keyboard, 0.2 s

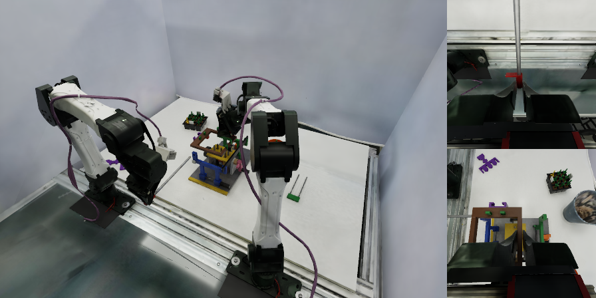R -17 514 732, -74 51 43, 48 -4 88, 11. L -231 551 444, 11 96 24, 89 1 -46, 14. Camera 692, -1 63 77, 100 1 0

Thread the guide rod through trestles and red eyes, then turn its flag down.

R> w1 x11 L> x14
